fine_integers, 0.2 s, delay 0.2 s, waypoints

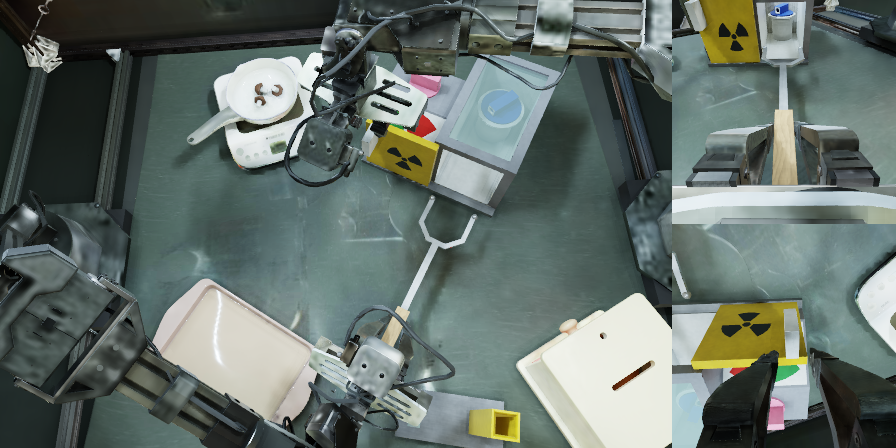R 141 -5 152, 7 -4 -100, 49 87 0, 23. L -109 -29 58, 79 -45 -41, -50 -86 -1, 18. Camera -222 9 732, 36 5 -93, -3 -100 -7
14122,-489,15224,7816,29621,-272,2258,-10928,-2948,5763,23438,-6430,15230,1784

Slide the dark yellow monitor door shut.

14278,-582,12897,7806,29572,-263,2188,-10908,-2982,5784,23438,-6408,15200,384
